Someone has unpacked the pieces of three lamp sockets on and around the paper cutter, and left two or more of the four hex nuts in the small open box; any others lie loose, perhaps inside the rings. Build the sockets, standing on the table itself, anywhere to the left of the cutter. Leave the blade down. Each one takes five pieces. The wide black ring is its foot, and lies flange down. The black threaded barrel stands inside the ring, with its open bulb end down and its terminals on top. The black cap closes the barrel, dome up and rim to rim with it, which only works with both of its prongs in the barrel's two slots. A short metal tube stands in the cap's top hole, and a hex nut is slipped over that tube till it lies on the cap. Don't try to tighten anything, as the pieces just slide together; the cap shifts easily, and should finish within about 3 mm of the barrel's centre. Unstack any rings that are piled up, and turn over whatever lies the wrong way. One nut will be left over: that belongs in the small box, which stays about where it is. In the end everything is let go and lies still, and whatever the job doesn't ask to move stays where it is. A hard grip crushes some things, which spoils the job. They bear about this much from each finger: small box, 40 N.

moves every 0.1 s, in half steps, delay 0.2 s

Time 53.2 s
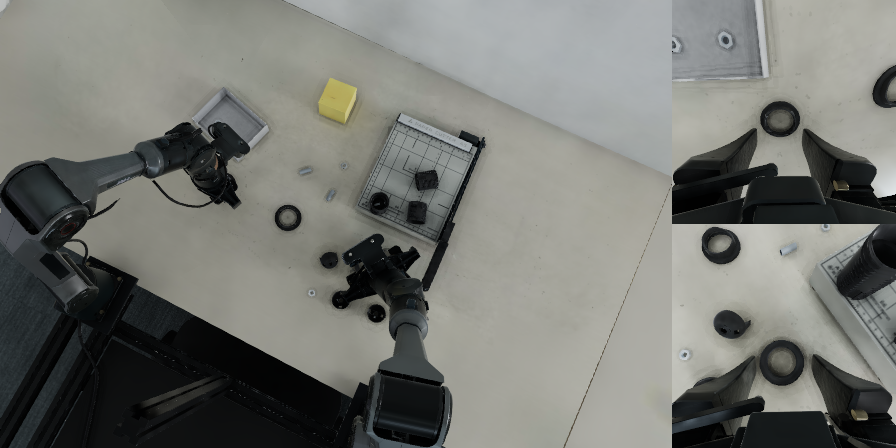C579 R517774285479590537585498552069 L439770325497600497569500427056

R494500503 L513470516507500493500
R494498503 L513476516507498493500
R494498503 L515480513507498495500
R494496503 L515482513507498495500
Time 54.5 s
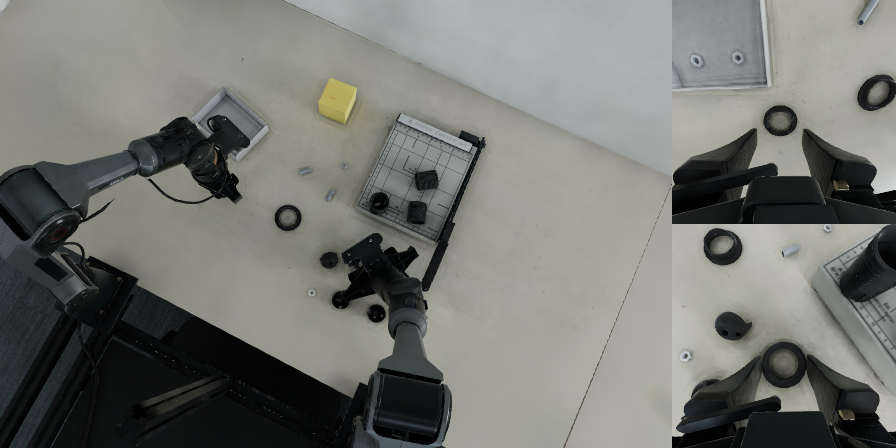C579 R516774286478590537585499553055 L441766327500600500569500427056

R500498500500500500488
hold
hold
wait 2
R495486497497506505490 L506488511515498491500
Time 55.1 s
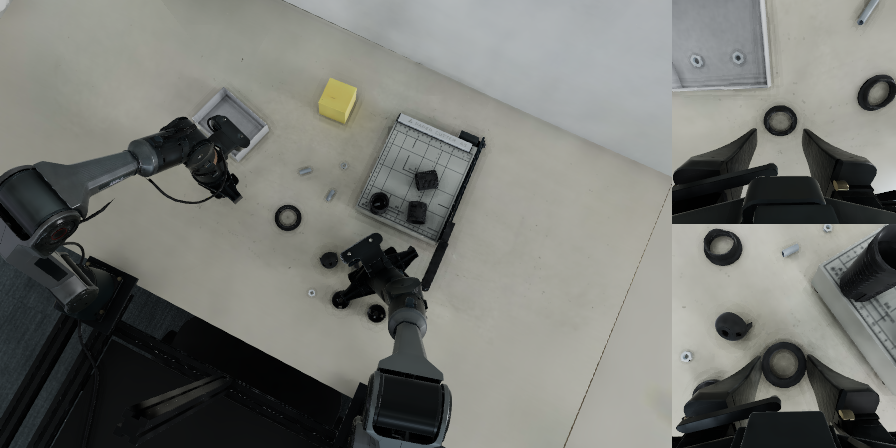C579 R516774285478590537585499553055 L441766327500600500569500427056

R489472494494510509490 L513474524529498482500
R481452498495514515490 L518464529538496474500
R476440503497516517490 L522458528541498472500
R465438511500522522490 L527454523539498470500
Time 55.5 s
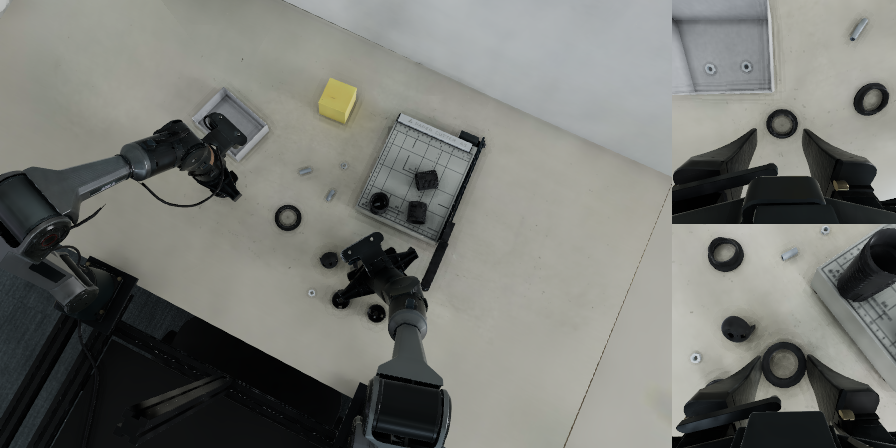C579 R515770285476590536587504549055 L442762330508599512570503429056

R458438516501528526490 L530450519536500467500
R450438516500530533490 L532446510534502463500
R444438515499532537490 L533442502533504461500
R440434516500532541490 L535438491529508460500
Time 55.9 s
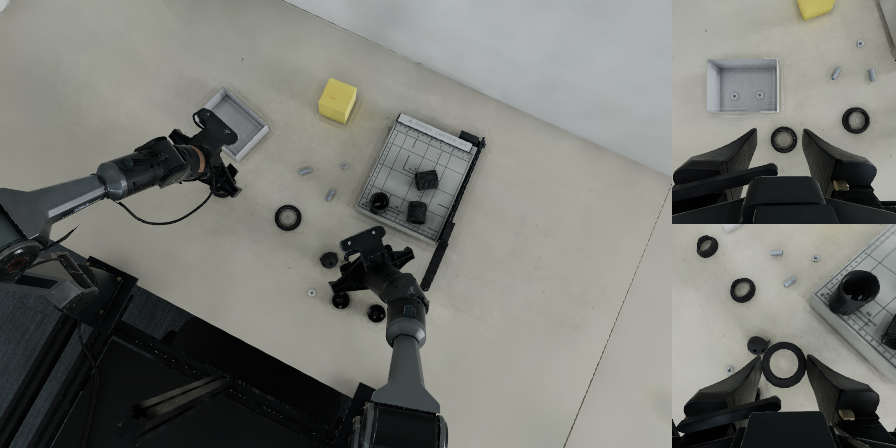C579 R508760287469587539591516537055 L446754333525591533572506431056

R439432514498532543490 L538436485527510458500
R439430512496530544490 L538434474524512457500
R437428510497528545490 L538434466522514455500
R438426506495526546490 L533432459520516453500
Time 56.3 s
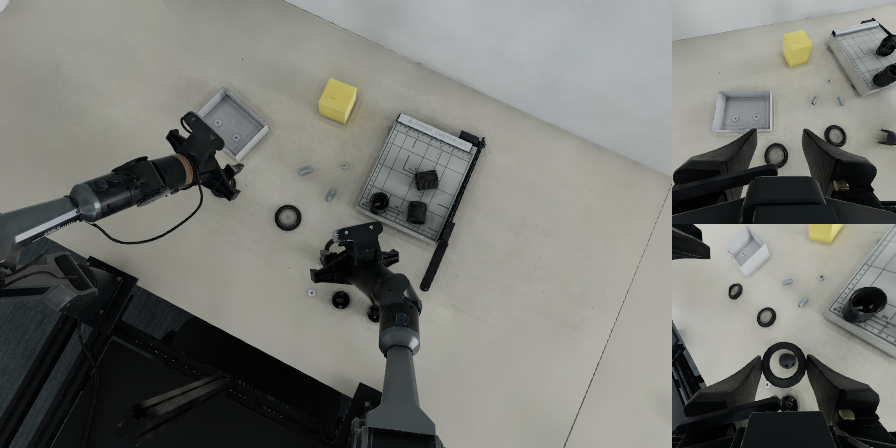C579 R498750289457579544590537521055 L452743332545577545570501429056

R440426503493524546490 L530430456520518453500
R441424499491522547490 L525428450518518454500
R440424497489520547490 L522426447518518454500
R442420493489518547490 L517426440515520452500
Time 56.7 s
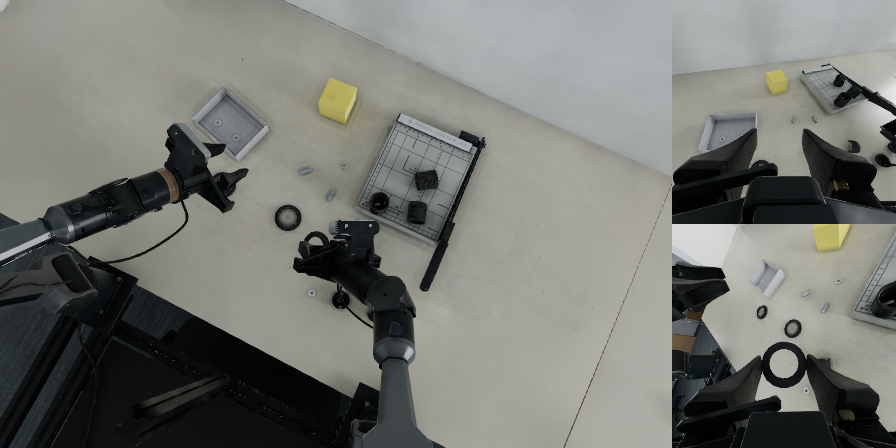C579 R489739289445569548580559506055 L456732326566557548563492423056

R441418491487518547490 L512428435513520453500
R442416487485514548490 L508430425509524453500
R444416484485512550490 L505434420508526456500
R448418482485510548490 L500442414506528458500
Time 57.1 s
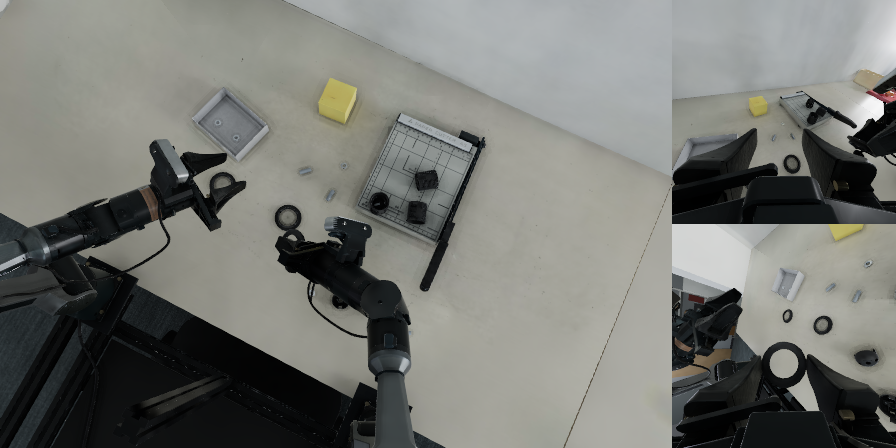C579 R479727288434557548563578494055 L458720316583533545552484416056

R451420479484508544490 L498448413505530462500
R464436484488506533490 L497462431503524471500
R468436482488504533490 L493466430501526473500
R465434478488502535490 L487468423499528474500
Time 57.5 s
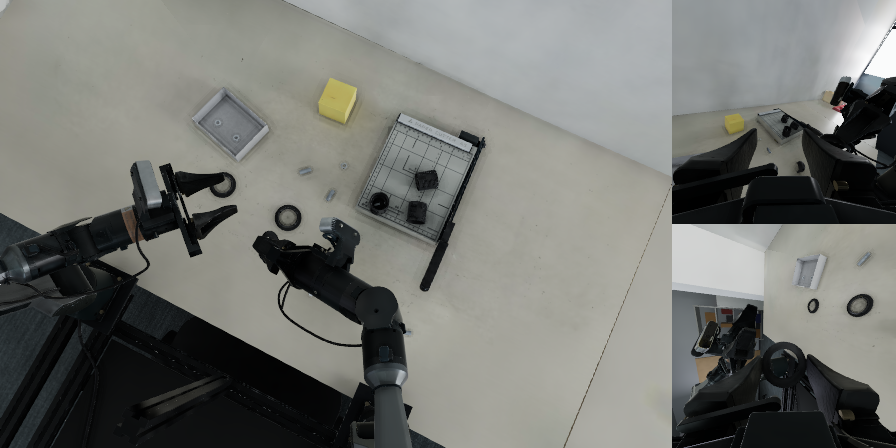C579 R471715284424545547543589484055 L457711304593513533536477409056

R470440479490502532490 L489472431497526476500
R469434477488500533490 L486476427498526478500
R471434475488498533490 L484478428498526478500
R473436475488498531490 L484480430498526480500
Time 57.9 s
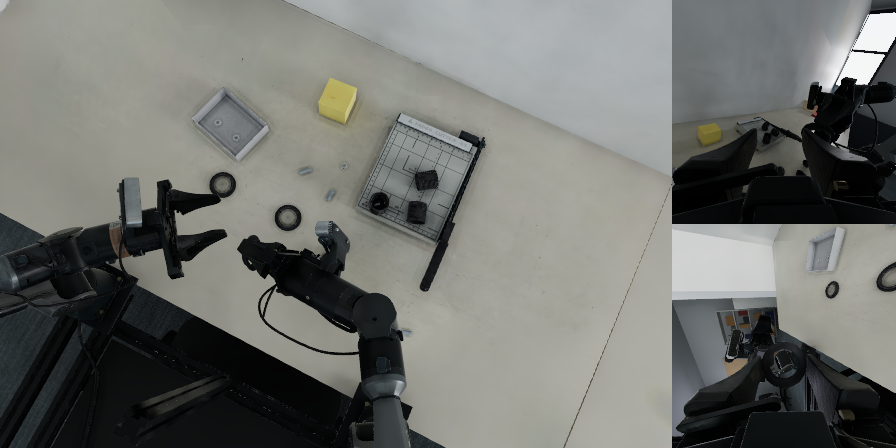C579 R466706281418535545527593477055 L456706294598500521521474406056

R482456483492500520490 L488484439499524482500
R491476494496500511490 L492486449497520486500
R496486499 L496488456498516488500
R498490500 L497490464496512491500
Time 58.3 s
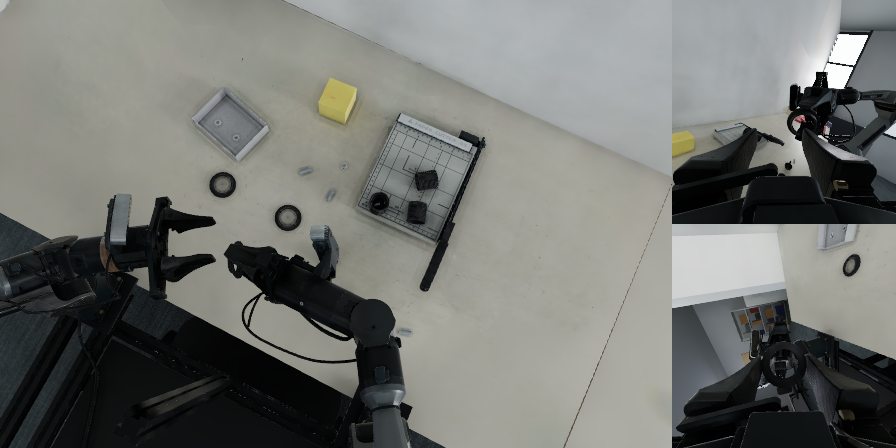C579 R463700278414528542516594471055 L454702284599490509506472404056

R498490500 L496494480497508494500
R498492500 L502496487499504496500
R500492500 L508498486
R500494500 L510496486499504496500
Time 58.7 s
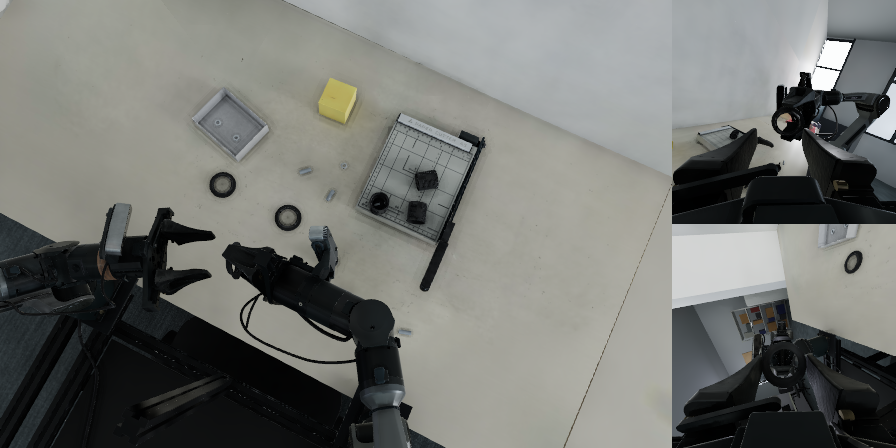C579 R462699278414527542516594471055 L453701280599487504500470404056

L512496490
L515498491
L511498496
L508500500
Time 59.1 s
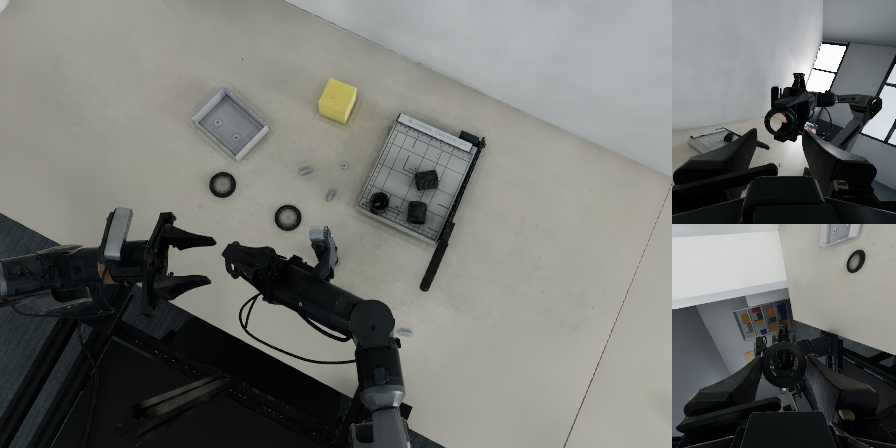C579 R462698278414527543515595471055 L454700277599484502497471404056

L506504501
L506504501
L506504501
L506504501
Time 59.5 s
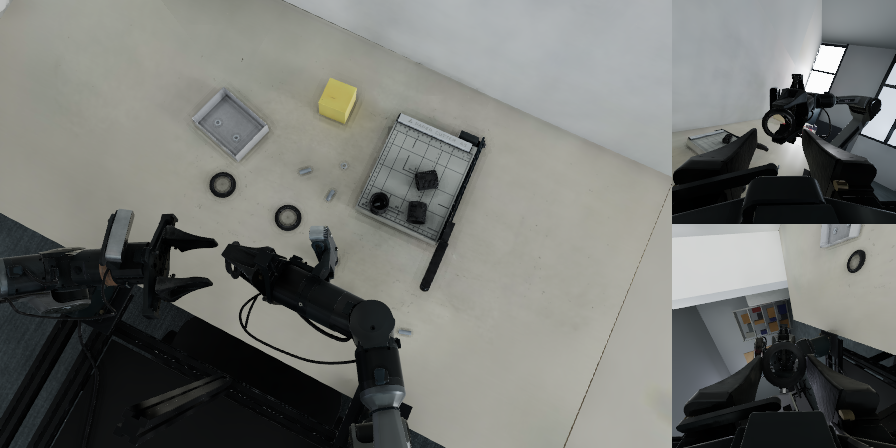C579 R462698278414526543515595471055 L455699277599484502497471404056

L504502501
hold
hold
hold
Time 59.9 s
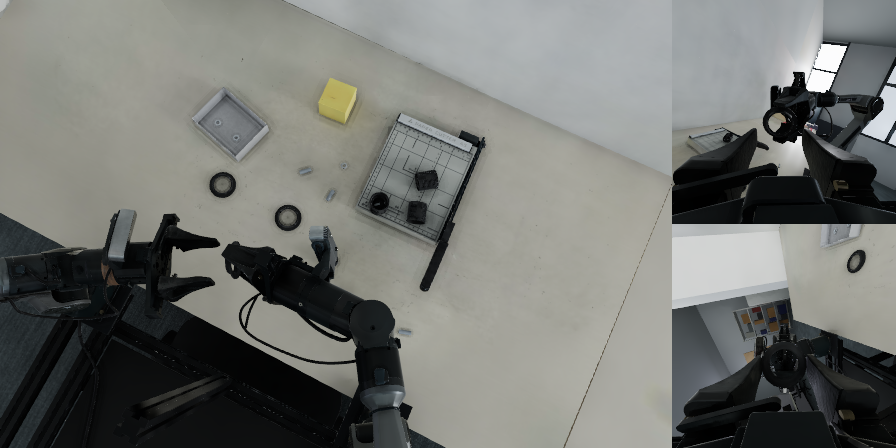C579 R462698278414526543515595471055 L456700277599485503498470405056

hold
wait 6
L505492495501504496500
L511484494504506491500
L518486497505506493500
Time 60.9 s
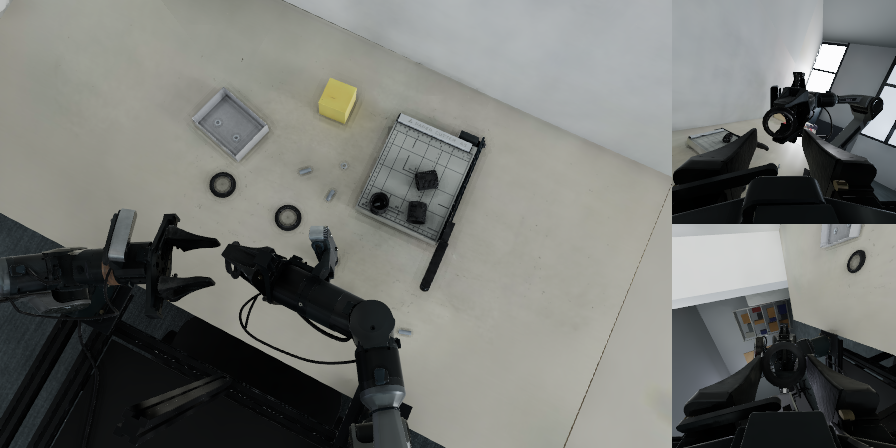C579 R462698278414526543515595471055 L456699277599484502497471404056

L520494500503504495500
L519500504
L517502505
L517502503502500502500
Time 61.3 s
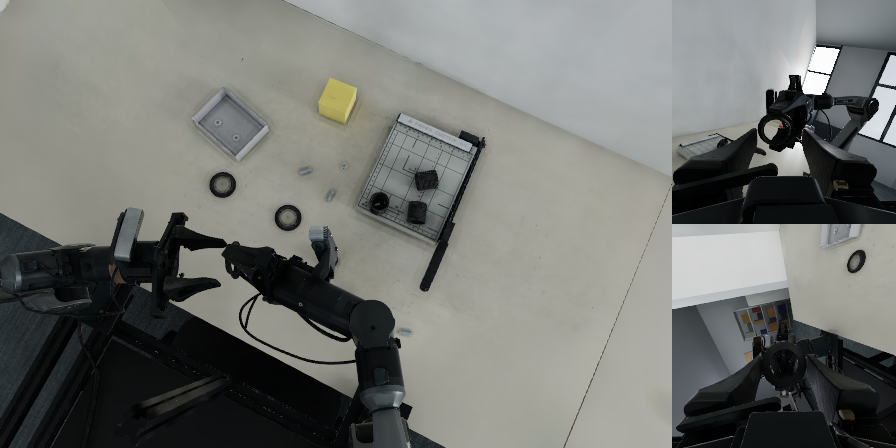C579 R462698278413526543515595471055 L459698277598481499494472404056

L517502503
L511502504
L509502502
L506500501498500502500
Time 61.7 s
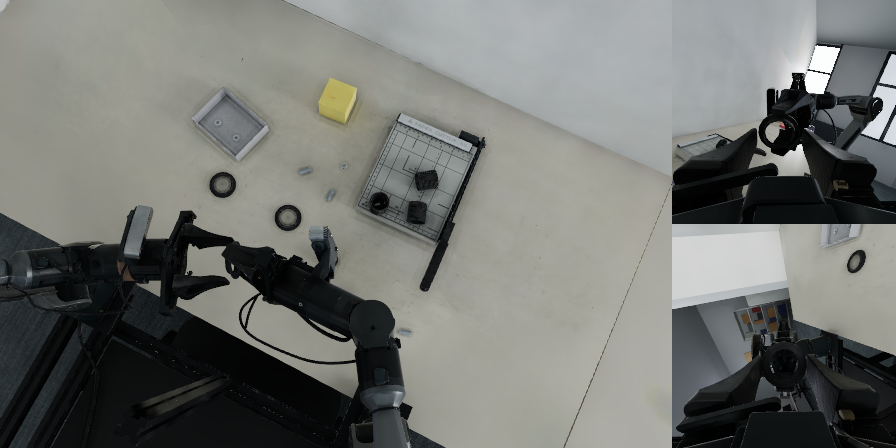C579 R462698278413526543515595471055 L462698277598482499494473404056

L504500499
hold
L502506500
L502506500
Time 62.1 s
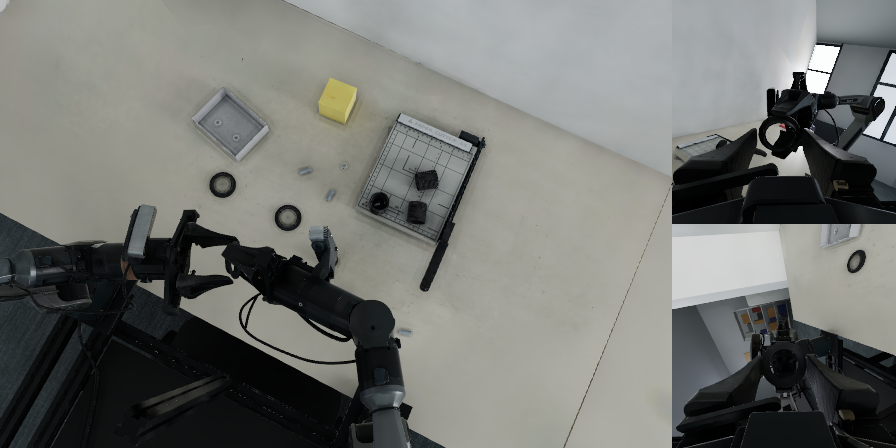C579 R462698278413526543515595471055 L463698277598482498493473404056

L502506502498498502473
L500506502500498502473
L500502502500498500486
L500502500500500500488
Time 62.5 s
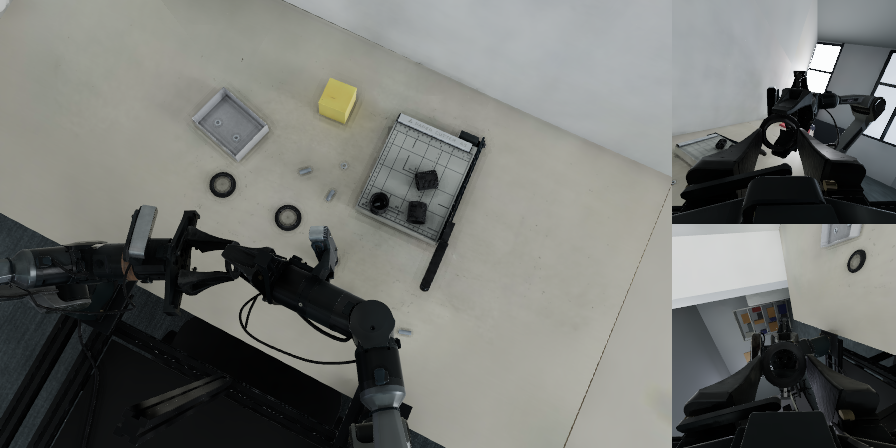C579 R462698278413526542515595471055 L463698277599483499494472404042

L500502500500500500488
L500502500500500500488
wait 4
R500502502500500500516
R500502502500500500516
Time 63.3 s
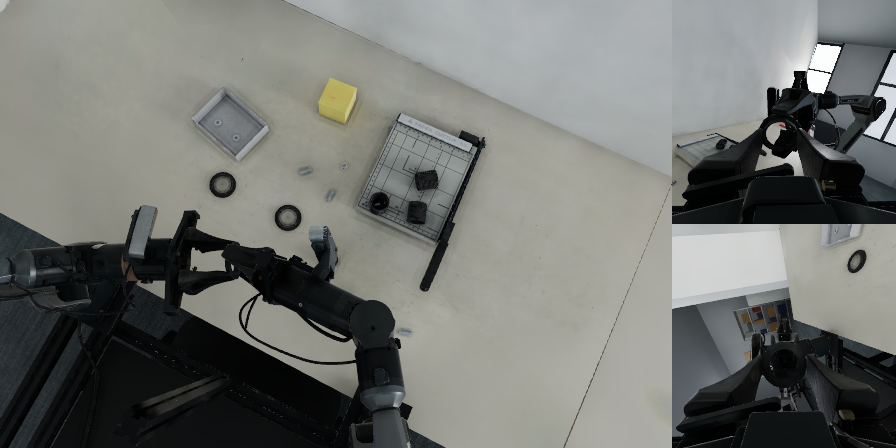C579 R462698278413526543515595472055 L463698277598483499494472404042

R500502502500500500511
hold
hold
hold
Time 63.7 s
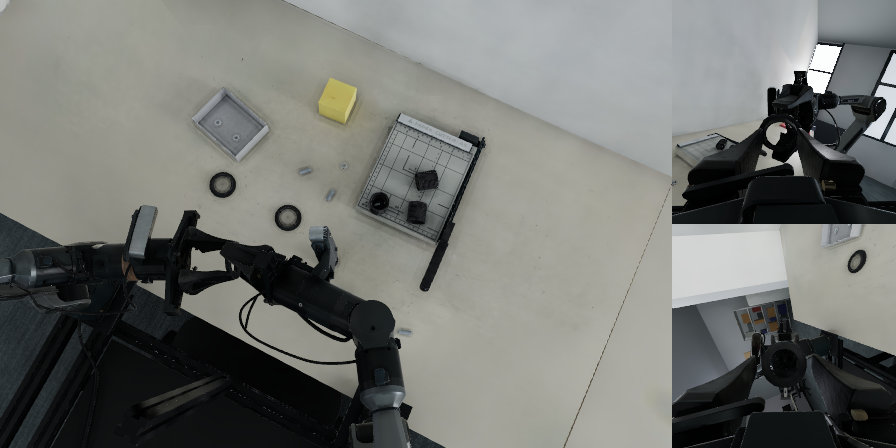C579 R462698278413526543515595472069 L463698278598483499494472404042

hold
R512504490498496498500 L491512504499498506490
R526506477497494496500 L481524510498498513490
R546520487501498485483 L491542536501488524490
R561532500503504475483 L498546555506478529490
R545528503502506479492 L502534544506482521490
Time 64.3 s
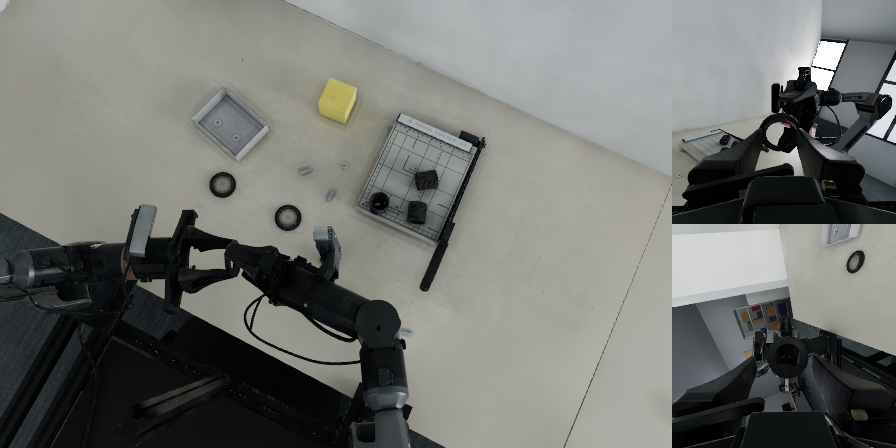C579 R466698277413527541517595472062 L462702280599489501498471404042

R541538514505506475500 L513526548506482521490
R543546524508506468500 L523524557506480523490
R542546529508508468500 L525522556506480523490
R548556538507508464500 L526532562503480528490
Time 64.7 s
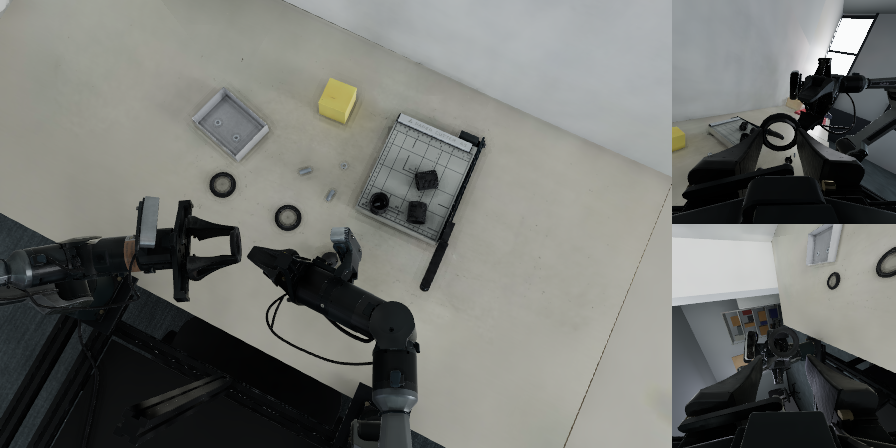C579 R473704278418537544528592474054 L463708287599501511511475404042

R553566543507506460500 L529540568502478532490
R546558538505506464500 L525534558501482528490
R550560537505504462500 L522538559500482531490
R556562538507502460500 L522544563498480533490
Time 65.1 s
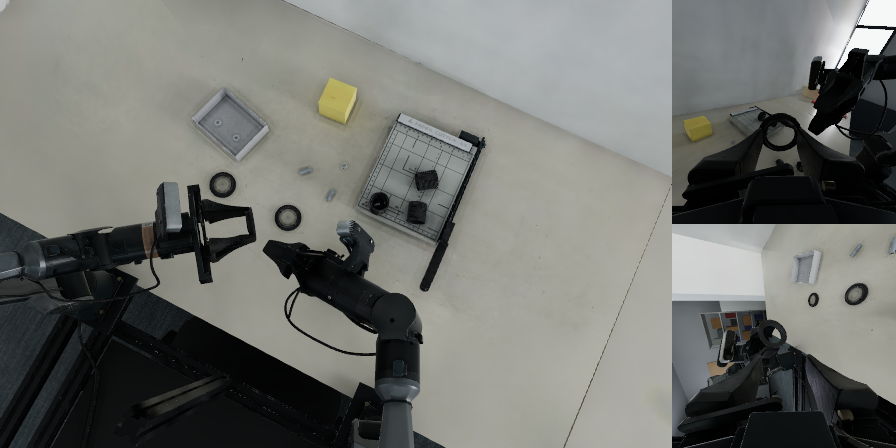C579 R479713283427551546545586476054 L468715296596519521525480405042

R549552533505502464500 L518536553499484529490
R555554532507500462500 L514542552498484531490
R562556535506500458500 L514548554497484535490
R553548531505500464500 L511538545497488529490
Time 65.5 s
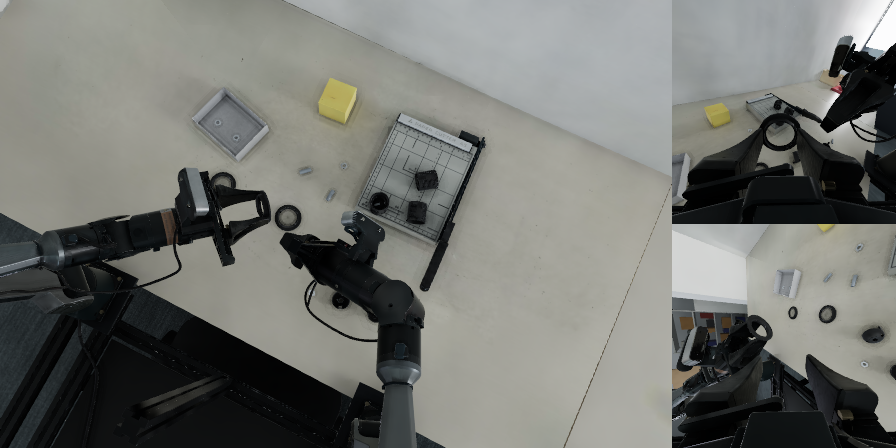C579 R485722287437562546560577479054 L471723304589535529536484408042

R559548533507498462500 L504546544494488534490
R566550536510496457500 L502554544493488538490
R554536528508498466500 L501540535495492529490
R559538529509496464500 L494544534494492532490
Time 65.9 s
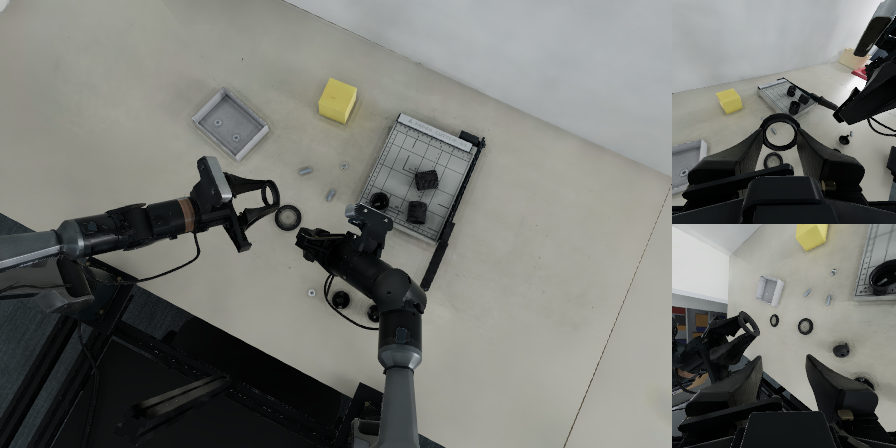C579 R493730292448572546575564483054 L472731311579552533544489411042

R565540532511494459500 L493550536493490536490
R575546539511490453500 L487558539490488543490
R579546540511488451500 L483562540490488545490
R579542542511486451500 L476560535488490545490
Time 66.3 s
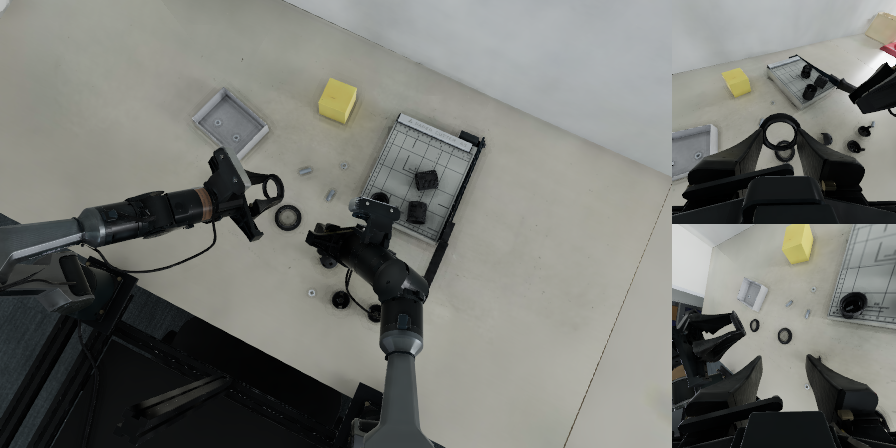C579 R501737296461579547587549490054 L471740316565568533550495413042

R579538540513486451500 L473558532486490545490
R577534540513484451500 L472556522484494546490
R577530540513482451500 L470554516482494544490
R573526543513480451500 L467550508478496543490
